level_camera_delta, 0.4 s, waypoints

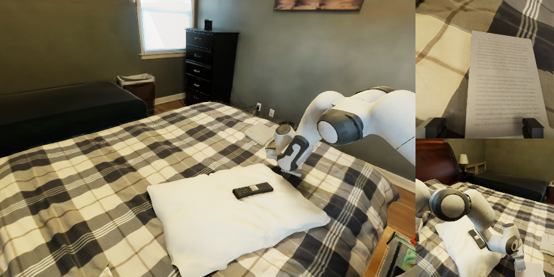R 480 672 914, 38 87 31, 88 -23 -41, 70. Camera 753, 3 51 86, 100 -5 0

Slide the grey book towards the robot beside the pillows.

R493497533474425494499
